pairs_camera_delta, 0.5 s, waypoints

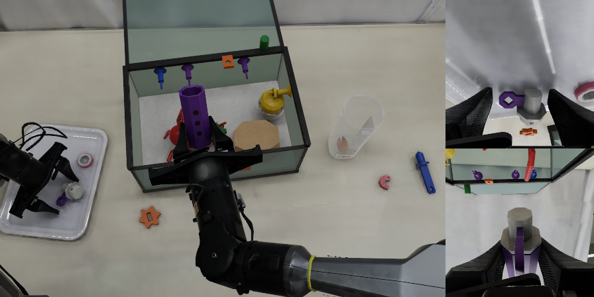R -39 -28 631, -21 -77 60, -98 19 -9, 37. L -345 95 871, 37 51 78, 41 -84 36, 71. Camera 852, -1 -40 -92

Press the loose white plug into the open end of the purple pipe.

R: position x=+0 y=+0 z=+0 grip=-37 | L: position x=+2 y=+2 z=+1 rotation rx=+0.0 ry=+0.1 rz=+0.6 grip=-55
